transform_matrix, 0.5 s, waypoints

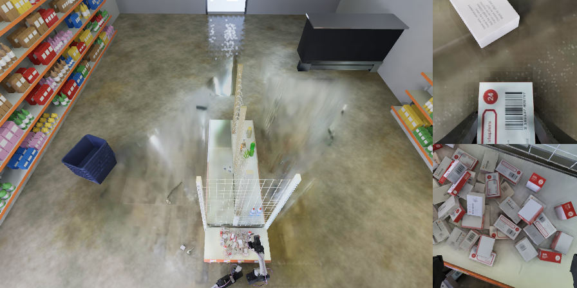R 278 -352 429, 49 1 -87, 1 -100 -1, 90. L 123 -159 9, 43 -48 -77, -75 -66 -1, 35. Camera -90 180 2831, 57 -20 -79, -33 -94 0
right matrix: 0.874 0.008 0.486 0.278 0.004 -1.000 0.008 -0.352 0.486 -0.005 -0.874 0.429; gripper: 0.090
left matrix: 0.498 -0.753 0.430 0.123 -0.585 -0.658 -0.475 -0.159 0.641 -0.015 -0.768 0.009; gripper: 0.035

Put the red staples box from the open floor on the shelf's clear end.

right matrix: 0.877 0.013 0.480 0.273 0.011 -1.000 0.006 -0.346 0.480 0.001 -0.877 0.420
left matrix: 0.505 -0.757 0.416 0.131 -0.596 -0.654 -0.466 -0.123 0.624 -0.013 -0.781 0.191; gripper: 0.000
